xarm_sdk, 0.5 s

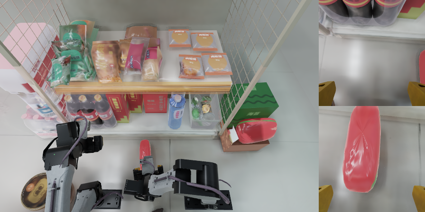R 139 25 125, 70 7 -71, 12 -99 3, 86. L 208 281 308, 55 5 -84, 8 -100 -1, 79. Camera -97 -38 1048, 55 1 -83, 1 -100 -1
right.set_servo_cartesian([138.9, 24.8, 125.4, 177.9, -44.4, 8.7])
right.set_gripper_position(779)
left.set_servo_cartesian([208.2, 281.4, 307.7, -179.7, -33.3, 4.2])
left.set_gripper_position(710)

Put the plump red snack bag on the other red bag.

right.set_servo_cartesian([145.0, 42.5, 117.4, 178.1, -44.6, 5.7])
right.set_gripper_position(775)
left.set_servo_cartesian([208.3, 280.9, 309.1, -179.7, -33.6, 4.1])
left.set_gripper_position(721)
